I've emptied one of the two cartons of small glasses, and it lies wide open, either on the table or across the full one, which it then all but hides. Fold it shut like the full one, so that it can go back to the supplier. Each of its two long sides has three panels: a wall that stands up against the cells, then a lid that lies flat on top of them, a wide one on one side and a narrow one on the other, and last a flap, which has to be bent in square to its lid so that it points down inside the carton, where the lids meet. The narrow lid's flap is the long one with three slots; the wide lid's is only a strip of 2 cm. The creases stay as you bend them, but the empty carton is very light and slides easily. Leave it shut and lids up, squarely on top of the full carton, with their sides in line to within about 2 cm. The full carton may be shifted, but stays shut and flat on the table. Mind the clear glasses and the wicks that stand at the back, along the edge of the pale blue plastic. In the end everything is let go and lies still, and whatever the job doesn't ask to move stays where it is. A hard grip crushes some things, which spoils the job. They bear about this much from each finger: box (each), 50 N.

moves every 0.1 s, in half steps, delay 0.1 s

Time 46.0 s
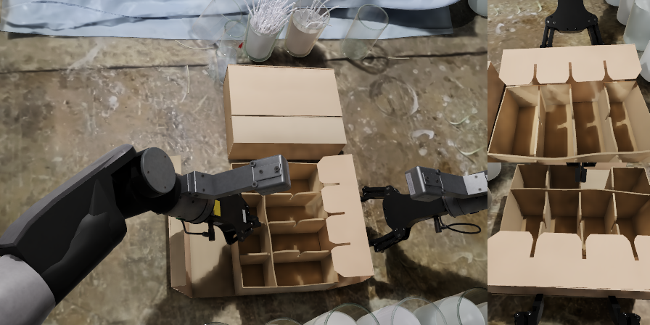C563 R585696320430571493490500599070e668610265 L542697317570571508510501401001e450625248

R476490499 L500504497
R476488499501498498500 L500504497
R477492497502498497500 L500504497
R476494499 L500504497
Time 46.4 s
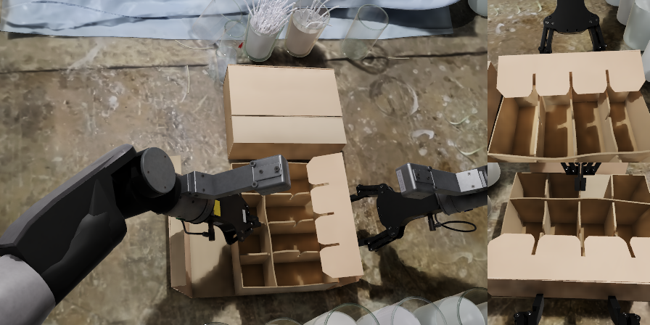C563 R582694320432573493490500600070e667609266 L542697317570571508510501401001e450625248

R474494498500500497500 L500504497
R480496497 L500504497
R481496498501498498500 L500504497
R484498498 L500504497
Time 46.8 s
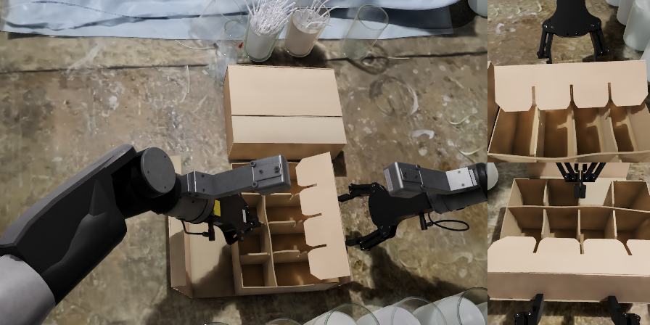C563 R578693320433574493490500600070e667609267 L542697317570571508510501401001e450625248

R483498500 L500504497
R484498498501500498500 L500504497
R486498499 L500504497
R487498498 L500504497
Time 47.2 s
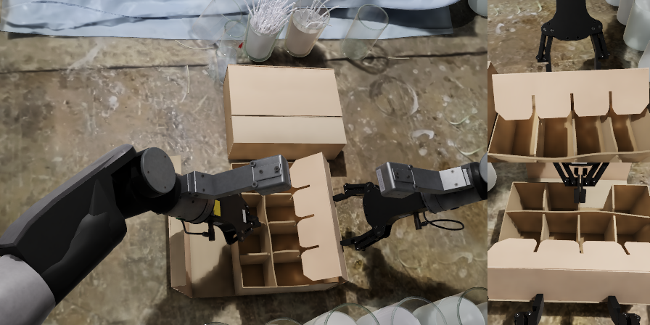C563 R576693320434575494490500600070e666609268 L542697317570571508510501401001e450625248

R488500499500500497500 L500504497
R488500499 L500504497
R488500499 L500504497
R491502498 L500504497
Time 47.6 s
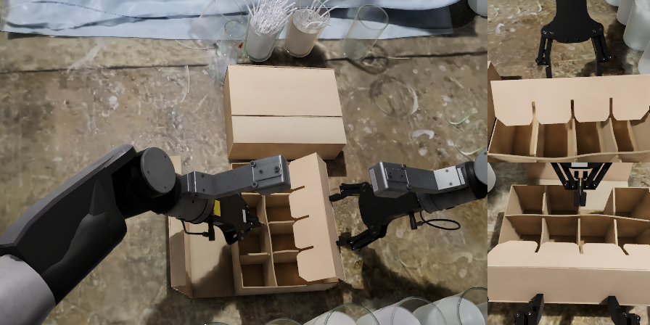C563 R574693320435576494490500600070e665609268 L542697317570571508510501401001e450625248

R491502498 L500504497
R490502497 L500504497
R490502497501498498500 L500504497
R490502497 L500504497
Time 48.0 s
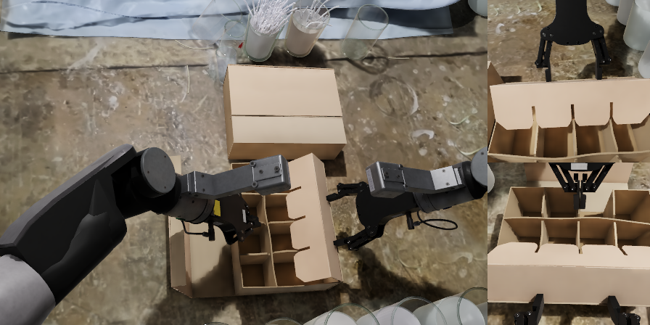C563 R573693320436576494490500600070e665610269 L542697317570571508510501401001e450625248

R488500499 L500504497
R491502498 L500504497
R491502498498500499500 L500504497
R491502498 L500504497
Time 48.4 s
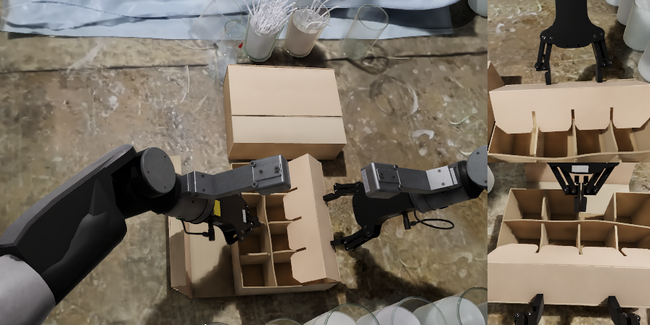C563 R572693320436577494490499599070e664610270 L542697317570571508510501401001e450625248

R491500498 L500504497
R496500499 L500504497
R497500498 L500504497
R497502498 L500504497
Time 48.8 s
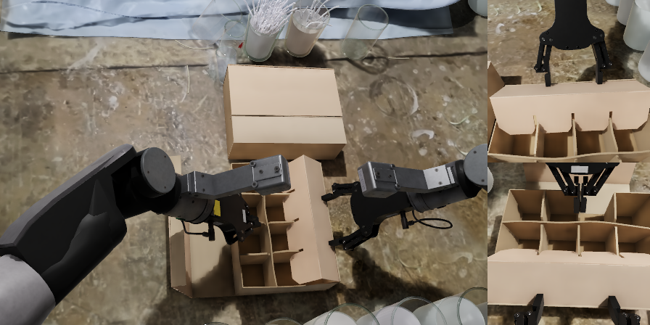C563 R571693320437577494490500599070e664610270 L542697317570571508510501401001e450625248

R497502498 L500504497
L500504497
L500504497
L500504497
L500504497
L500504497
L500504497
L500504497
L500504497
R490492500 L500504497
R482484501 L500504497
R474476501 L500504497
R473474502 L500504497
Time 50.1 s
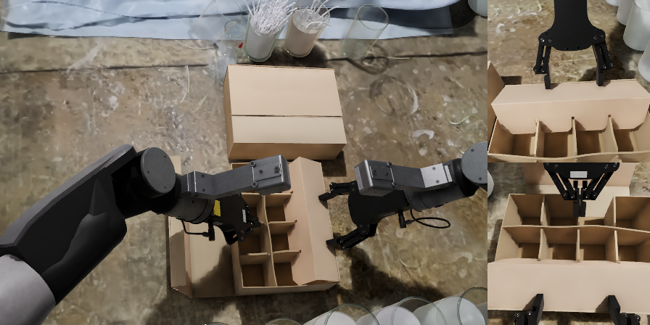C563 R569692319437577493490501599070e663610271 L542697317570571508510501401001e450625248

R481476506 L500504497
R482494504 L500504497
R483510502 L500504497
R490518500 L500504497
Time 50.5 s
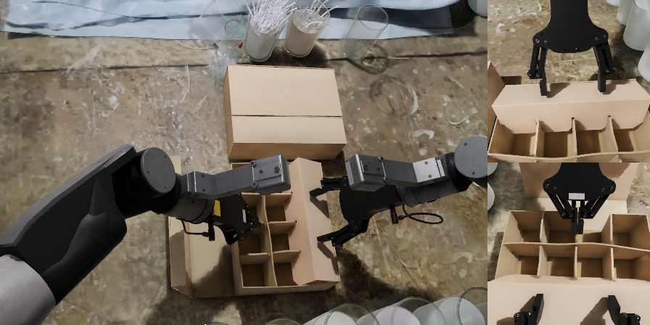C563 R564689320436577493489500599070e662610272 L542697317570571508510501401001e450625248

R496520499 L500504497
R498520499 L500504497497500500526
R501520498 L500504497497500500526
R501518498 L500500500500500500520
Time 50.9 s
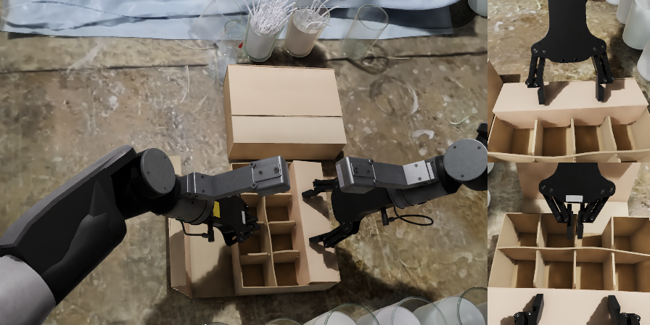C563 R562691320436577493489500599070e660611274 L541698317570572507510500401014e450625248

R503516500 L502494504
R503512500 L495486504
R506508499 L486478502
R506504499 L478472503
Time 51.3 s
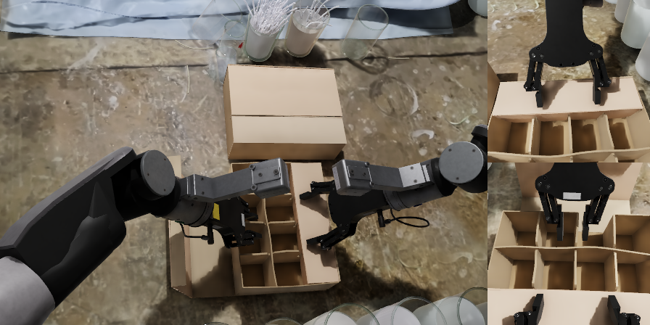C563 R562693320436577493489500599070e660612274 L541698316569572507510500400026e450625248

R506504499 L478472503
R506504499 L483478502
R506504499 L485478504500500500517
R504504501 L482476504500500500517
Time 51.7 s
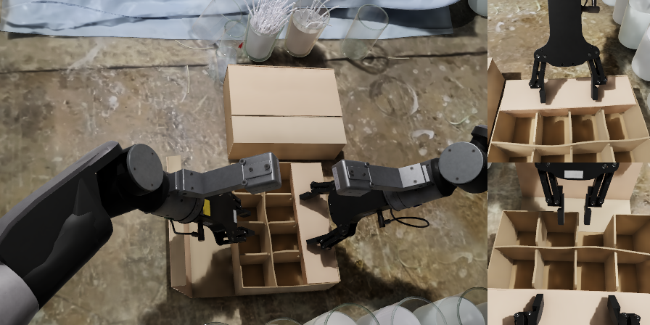C563 R562693320436577493489500599070e660612274 L537694316569572507510500400029e447623246

R504502501 L478472506502500501511
L476472505
L478472506
L478472506
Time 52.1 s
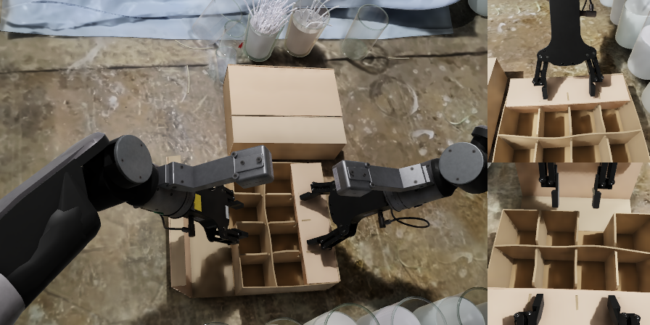C563 R562694320436577493489500599070e660612274 L533690316569572506509500400042e445620245

L481474506
L476478505500498503517
L473482502500500503517
L472484501502500501511
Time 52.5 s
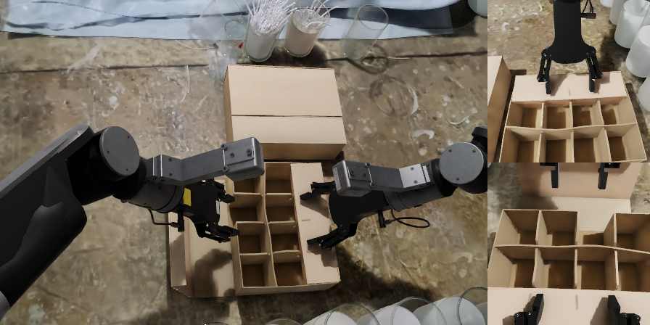C563 R562694320436577493489500599070e660612274 L529686316568573506509499400052e443618243

L470484503
L470484503
L470484503500500503500
L473486502
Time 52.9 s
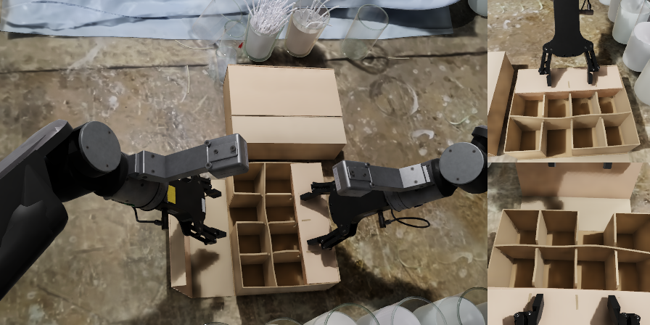C563 R562694320436577493489500599070e660612274 L523684315568573506509500400058e441616241

L473488502502498501511e492500487
L470490500502500501511e492502484
L470494497499500502508
L468494499
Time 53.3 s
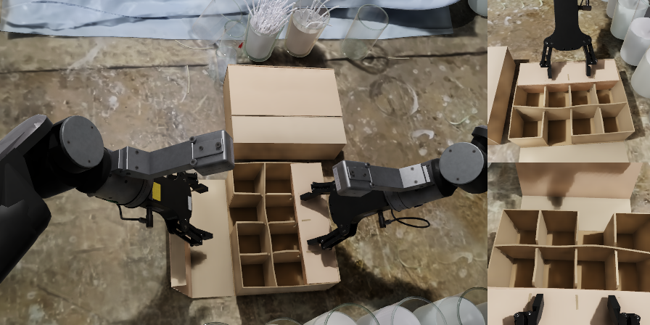C563 R562694320436577493489500599070e660612274 L518682315567574506509500400068e440615238

L466494502
L465492503503498502500
L469492504
L472494501
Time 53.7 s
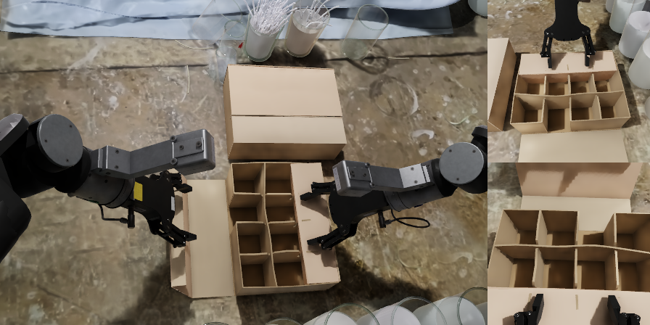C563 R562694320436577493489500599070e660612274 L512682314566575506510500400069e438614236

L470498500500500503500
L466500502
L466500502
L467502500500498503500
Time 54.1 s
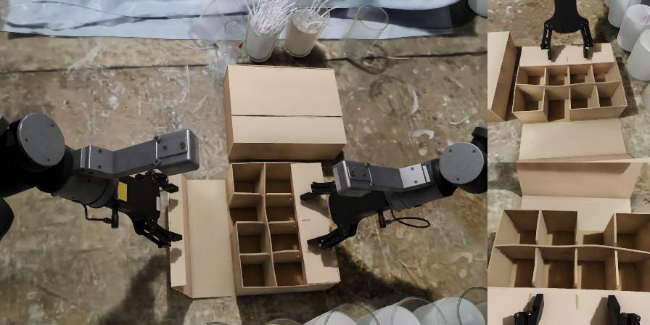C563 R562694320436577493489500599070e660612274 L507682314565576506509500400069e437613234

L466502499
L473500499
L482512501500500503500
L492524501
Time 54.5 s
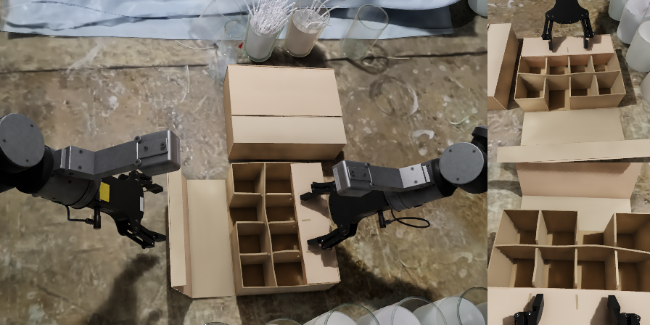C563 R562694320436577493489500599070e660612274 L501682314564577506510500400069e436612233

L496530499
L496532499499500502500e503498510
L497532500e503498510
L497528500
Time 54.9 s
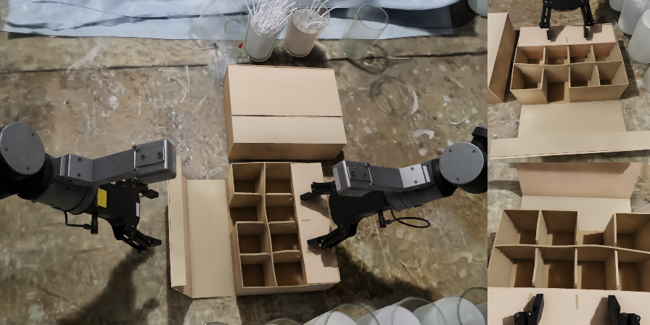C563 R562694320436577493489500599070e660612274 L500688313563578506509500400069e437613234

L499516502
L504518501499500502500
L510524503
L514528501
